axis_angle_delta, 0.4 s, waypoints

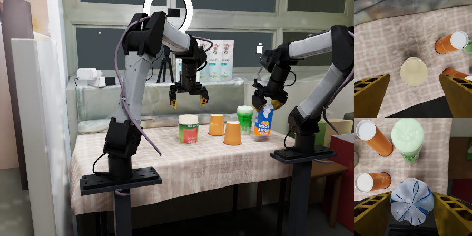R 213 -299 134, 44 2 -90, 4 -100 -1, 63. L 315 -11 151, 40 -14 -91, -25 -97 4, 93. Camera -745 411 353, 92 -33 -22, -33 -94 0

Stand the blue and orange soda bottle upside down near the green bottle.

right position: -0.5 -0.5 -1.3; rotation: -0.27 0.65 -0.71 2.2; gripper: 6.1
left position: -0.2 -0.3 -1.7; rotation: 0.99 0.15 -0.01 2.6; gripper: 9.4
